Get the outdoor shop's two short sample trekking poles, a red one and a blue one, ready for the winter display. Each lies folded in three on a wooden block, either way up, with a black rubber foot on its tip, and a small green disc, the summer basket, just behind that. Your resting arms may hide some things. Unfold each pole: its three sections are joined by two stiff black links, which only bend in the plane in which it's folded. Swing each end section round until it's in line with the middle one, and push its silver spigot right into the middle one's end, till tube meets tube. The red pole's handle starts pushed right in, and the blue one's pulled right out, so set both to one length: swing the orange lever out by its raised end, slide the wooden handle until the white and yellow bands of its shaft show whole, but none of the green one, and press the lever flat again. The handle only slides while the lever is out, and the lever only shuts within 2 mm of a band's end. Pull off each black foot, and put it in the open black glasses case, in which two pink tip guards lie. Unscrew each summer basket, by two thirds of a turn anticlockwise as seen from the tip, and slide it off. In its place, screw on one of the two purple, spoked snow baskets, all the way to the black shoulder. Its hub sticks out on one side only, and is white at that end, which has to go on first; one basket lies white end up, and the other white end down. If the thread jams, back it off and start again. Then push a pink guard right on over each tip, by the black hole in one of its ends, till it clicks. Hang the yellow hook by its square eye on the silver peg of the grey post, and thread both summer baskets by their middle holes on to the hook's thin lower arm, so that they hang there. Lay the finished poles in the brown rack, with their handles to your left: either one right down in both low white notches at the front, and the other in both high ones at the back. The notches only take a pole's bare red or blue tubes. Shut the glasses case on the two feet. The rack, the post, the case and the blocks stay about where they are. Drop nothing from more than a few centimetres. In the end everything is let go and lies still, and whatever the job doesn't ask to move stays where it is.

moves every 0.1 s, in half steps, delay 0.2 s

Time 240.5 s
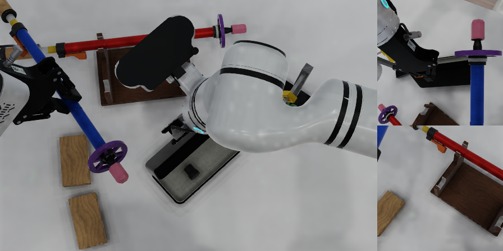C574 R496703309482597518574501567000e561627281 L460681309550586508434543438014e411615250

hold
hold
R500514502
R500530500
R502540496
R502540496
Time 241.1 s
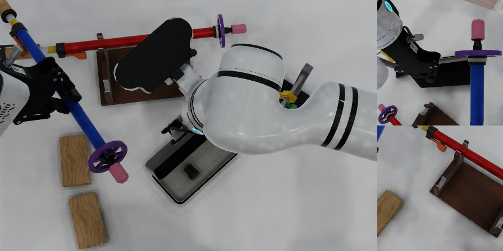C574 R496705309482597519574500567000e561628280 L460681309550586508434543438014e411615250

R505526495
R509514491
R514508484
R521510480
R525514479
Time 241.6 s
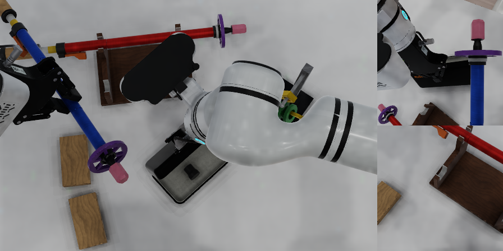C574 R497711308482597519574500567000e562631278 L460681309550586508434543438014e411615250

R525516481
R523518481
R522520483
R520524484
R516526486
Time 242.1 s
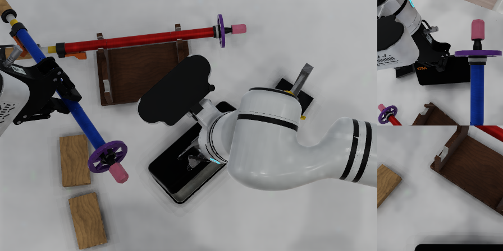C574 R502715302482597519574500567000e567635275 L460681309550586508434543438014e411615250

R512528487
R509528489e509506493
R505520495e504500499
R504512501
R511466493
